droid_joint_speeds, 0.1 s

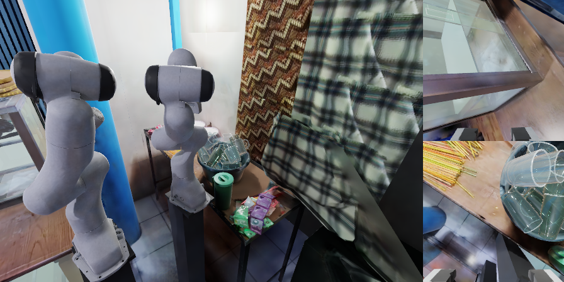R joints -33 -46 -8 -160 -6 114 74, 225 -417 155, 0 1 -100, -91 -41 0, 53. L joints 26 -24 -39 -157 70 148 17, 436 188 103, 55 58 -60, -43 -42 -80, 24. Camera -681 242 590, 63 -61 -47, -69 -72 0

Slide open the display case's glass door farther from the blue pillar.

[-0.36, 0.20, -0.12, 0.17, -0.06, 0.04, 0.34, 0.33, 0.32, 0.35, -0.47, 0.18, 1.34, -0.41, -0.75, 0.82]
